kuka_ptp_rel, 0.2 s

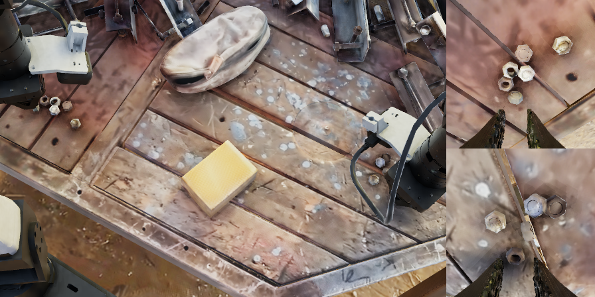R joints 15 120 82 -53 -1 -57, 364 -130 14, -2 0 -100, 95 -32 -2, 29. L joints 38 91 51 -50 0 82, 195 383 38, -1 0 -100, -70 -72 1, 21. Camera 1 3 696, 38 16 -91, 51 -86 7

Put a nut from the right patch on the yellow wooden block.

R: PTP_REL {A1 -0.09, A2 -0.99, A3 1.65, A4 -2.80, A5 0.06, A6 -0.08}
R: GRIP(29.5)
L: GRIP(21.0)
